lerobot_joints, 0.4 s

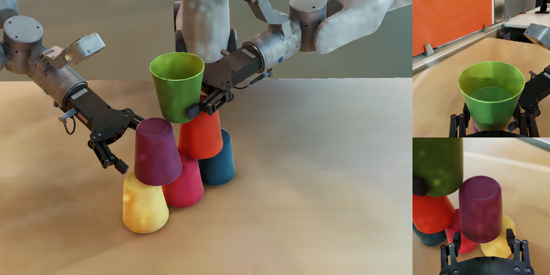R joints 70 66 -104 -100 69 -6 13, 473 -126 104, 53 73 -44, 81 -58 0, 70. L joints -50 46 77 -109 -60 3 4, 461 -48 195, 55 -81 -17, -83 -56 0, 61. Camera 985 -29 556, -77 2 -64, 3 100 0
{"right_j1.pos": 69.6, "right_j2.pos": 66.3, "right_j3.pos": -104.0, "right_j4.pos": -100.2, "right_j5.pos": 68.9, "right_j6.pos": -5.9, "right_j7.pos": 13.4, "right_grip.pos": 99, "left_j1.pos": -49.8, "left_j2.pos": 46.2, "left_j3.pos": 77.1, "left_j4.pos": -108.5, "left_j5.pos": -59.9, "left_j6.pos": 2.6, "left_j7.pos": 4.0, "left_grip.pos": 87}

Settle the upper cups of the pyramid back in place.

{"right_j1.pos": 69.4, "right_j2.pos": 63.6, "right_j3.pos": -103.4, "right_j4.pos": -99.2, "right_j5.pos": 69.4, "right_j6.pos": -5.0, "right_j7.pos": 12.2, "right_grip.pos": 100, "left_j1.pos": -49.8, "left_j2.pos": 46.2, "left_j3.pos": 77.1, "left_j4.pos": -108.5, "left_j5.pos": -59.9, "left_j6.pos": 2.6, "left_j7.pos": 4.0, "left_grip.pos": 72}
